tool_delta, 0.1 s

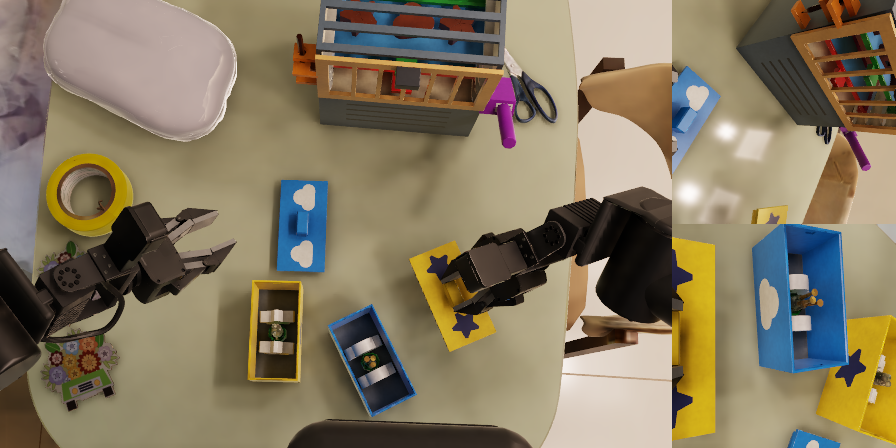R 167 1062 150, -53 82 -22, -38 0 93, 34. L -151 965 207, 69 57 45, 55 0 -84, 36. Camera 1168, 0 97 22, 100 0 0

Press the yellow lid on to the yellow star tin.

R535506495497501504466 L500500500500500500501
